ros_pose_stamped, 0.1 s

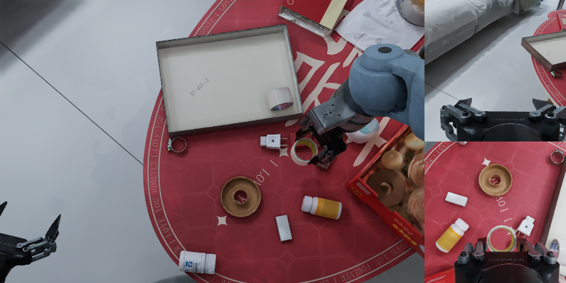R 402 -182 94, -12 23 -97, 89 45 -1, 47. L 299 330 129, 77 -22 -59, -25 -97 3, 104. Camera 163 4 1101, 25 -1 -97, -2 -100 0
right_pose: {position: {x: 0.4021, y: -0.1818, z: 0.0939}, orientation: {x: -0.521, y: -0.843, z: -0.067, w: 0.114}}
right_gripper: {position: 0.0475}
left_pose: {position: {x: 0.2989, y: 0.3298, z: 0.1292}, orientation: {x: 0.886, y: -0.108, z: 0.445, w: 0.071}}
left_gripper: {position: 0.1036}

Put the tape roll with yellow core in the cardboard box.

right_pose: {position: {x: 0.4319, y: -0.1615, z: 0.0930}, orientation: {x: -0.536, y: -0.835, z: -0.070, w: 0.109}}
right_gripper: {position: 0.0034}
